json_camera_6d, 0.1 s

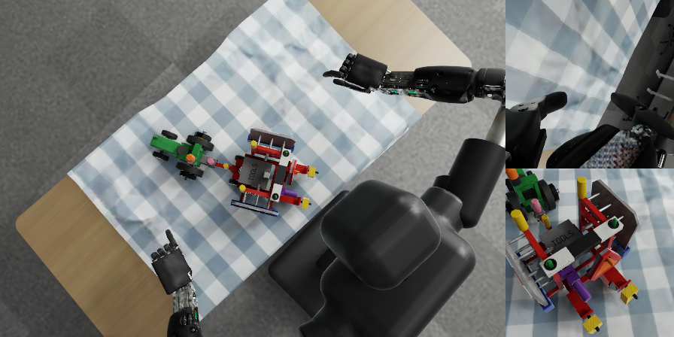R 214 -248 994, -69 -17 71, -69 -15 -71, 45, tips 16 16 146, -2 84 141, -2 40 81, -17 39 79, -33 39 78. L -216 183 946, -24 -59 77, -7 -78 -62, 42, tips 6 20 147, 21 85 138, 14 40 79, 28 40 75, 44 41 72. Camera 1104, 0 -10 -99
{"right": {"position": [0.214, -0.248, 0.994], "rotation": [-0.225, 0.974, 0.014, -0.690, -0.149, -0.708], "gripper": 0.045, "thumb": [0.016, 0.016, 0.146], "index": [-0.002, 0.084, 0.141], "middle": [-0.002, 0.040, 0.081], "ring": [-0.017, 0.039, 0.079], "little": [-0.033, 0.039, 0.078]}, "left": {"position": [-0.216, 0.183, 0.946], "rotation": [-0.970, 0.197, -0.145, -0.068, -0.785, -0.616], "gripper": 0.042, "thumb": [0.006, 0.020, 0.147], "index": [0.021, 0.085, 0.138], "middle": [0.014, 0.040, 0.079], "ring": [0.028, 0.040, 0.075], "little": [0.044, 0.041, 0.072]}}

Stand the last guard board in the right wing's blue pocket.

{"done": true}
